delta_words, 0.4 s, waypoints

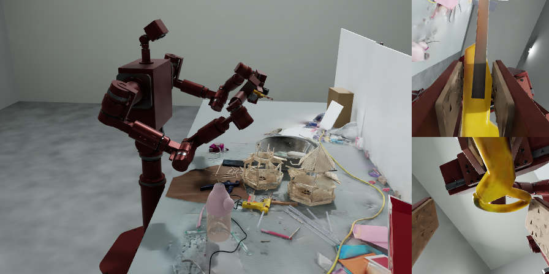R 192 372 1663, 32 -4 95, -57 79 23, 63. L 234 406 1671, 0 7 -100, 30 -95 -7, 18. Base. Head 1 55. Camera 868, 0 34 94, 100 0 0

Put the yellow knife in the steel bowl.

R left 9 up 21 near 28 tipaway 0 close 7 L right 0 tipaway 0 close 18 B500500500
